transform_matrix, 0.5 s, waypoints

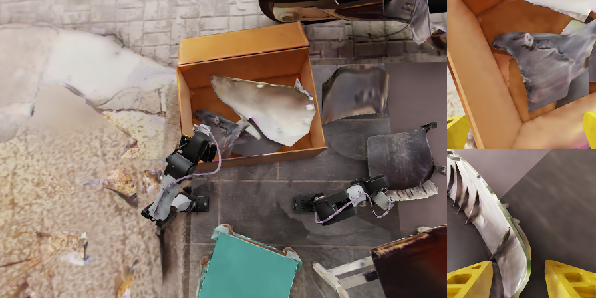R 47 -608 43, -17 -70 -70, -74 56 -37, 41. L 245 198 343, 54 -5 -84, -29 -95 -12, 89. Camera 13 11 1443, 18 8 -98, 1 -100 -8
right matrix: -0.647 -0.742 -0.175 0.047 -0.452 0.558 -0.696 -0.608 0.614 -0.371 -0.697 0.043; gripper: 0.041
left matrix: 0.791 -0.288 0.540 0.245 -0.309 -0.950 -0.053 0.198 0.528 -0.125 -0.840 0.343; gripper: 0.089

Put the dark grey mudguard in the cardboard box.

right matrix: -0.648 -0.742 -0.174 0.047 -0.451 0.558 -0.697 -0.607 0.614 -0.372 -0.696 0.043; gripper: 0.000
left gripper: 0.090
